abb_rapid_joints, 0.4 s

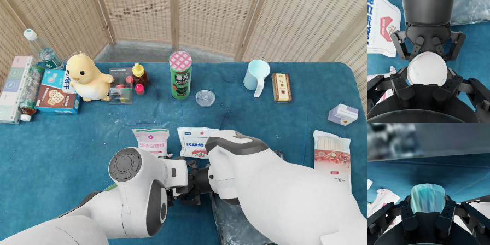R joints 20 22 0 -144 90 127 -27, 347 37 29, -14 79 -59, -98 -17 0, 59. L joints -1 0 -32 -159 -42 165 44, 347 44 75, 4 -24 -97, -99 -16 0, 79. Camera 248 -1 872, 36 3 -93, 10 -100 0
T_ROB_R: MoveAbsJ [20.3,21.8,-0.1,-143.8,89.9,127.4,-27.4], vmax, fine, tool0;
T_ROB_R: g_MoveTo 58.7;
T_ROB_L: MoveAbsJ [-0.7,0.4,-31.7,-159.2,-42.3,164.8,44.1], vmax, fine, tool0;
T_ROB_L: g_MoveTo 79.2;

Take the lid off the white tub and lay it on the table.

T_ROB_R: MoveAbsJ [20.5,22.2,0.0,-143.7,90.0,128.2,-27.4], vmax, fine, tool0;
T_ROB_R: g_MoveTo 18.8;
T_ROB_L: MoveAbsJ [-2.2,-9.1,-31.1,-161.3,-42.7,155.6,51.1], vmax, fine, tool0;
T_ROB_L: g_MoveTo 39.4;
